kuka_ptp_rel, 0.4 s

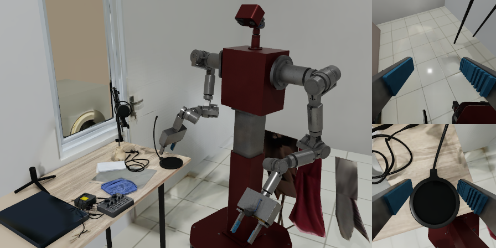R joints 108 -102 57 82 -26 -116 -69, 254 -359 78, 2 -46 -89, -100 -9 2, 74. L joints -76 -88 106 -100 20 43 -22, 449 378 51, 72 2 -70, -2 -100 -4, 74. Torso joints 222. Base. Camera 1250 1017 855, -60 -72 -34, -77 64 0

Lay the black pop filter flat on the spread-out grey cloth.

R: PTP_REL {A1 -0.75, A2 1.77, A3 0.88, A4 0.47, A5 0.95, A6 2.79, A7 -0.61}
R: GRIP(41.6)
SET_base({forward 0.2, left 0.0, turn_left 0.04})
